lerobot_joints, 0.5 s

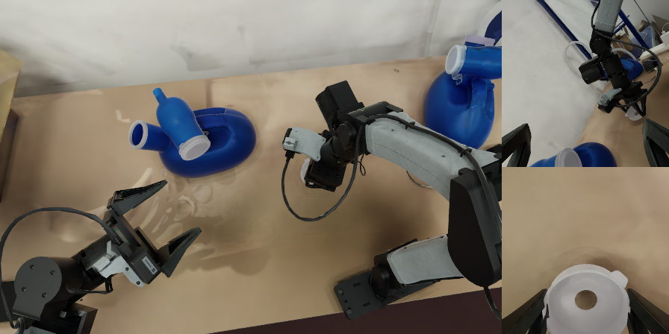R joints 2 84 47 -43 -11 -47, 263 -269 47, 15 19 -97, 76 -64 -1, 62. L joints -36 72 20 64 41 30, 206 25 253, 22 -96 15, -75 -26 -61, 88. Camera 3 1 803, 38 -17 -91, -36 -93 3
{"right_j1.pos": 1.7, "right_j2.pos": 84.2, "right_j3.pos": 47.0, "right_j4.pos": -43.5, "right_j5.pos": -11.0, "right_j6.pos": -47.0, "right_grip.pos": 63, "left_j1.pos": -35.6, "left_j2.pos": 72.4, "left_j3.pos": 19.6, "left_j4.pos": 64.1, "left_j5.pos": 41.0, "left_j6.pos": 30.2, "left_grip.pos": 90}

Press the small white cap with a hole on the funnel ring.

{"right_j1.pos": 1.7, "right_j2.pos": 83.6, "right_j3.pos": 47.9, "right_j4.pos": -44.1, "right_j5.pos": -11.1, "right_j6.pos": -47.1, "right_grip.pos": 22, "left_j1.pos": -35.6, "left_j2.pos": 72.4, "left_j3.pos": 19.6, "left_j4.pos": 64.1, "left_j5.pos": 41.0, "left_j6.pos": 30.2, "left_grip.pos": 90}
